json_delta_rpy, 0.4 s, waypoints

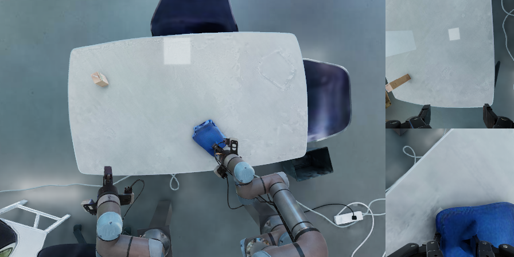R 437 -51 766, 30 25 -92, 71 59 39, 41. L 396 424 1052, 43 22 -88, -90 23 -38, 75. Camera 546 82 2284, 0 -2 -100, -10 -99 2

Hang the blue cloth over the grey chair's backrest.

{"right": {"position": {"x": 20.9, "y": 2.5, "z": 96.7}, "rotation": {"roll": 0.0, "pitch": 0.0, "yaw": -2.3}, "grip": 0.01}, "left": {"position": {"x": 0.0, "y": 0.1, "z": 0.1}}}
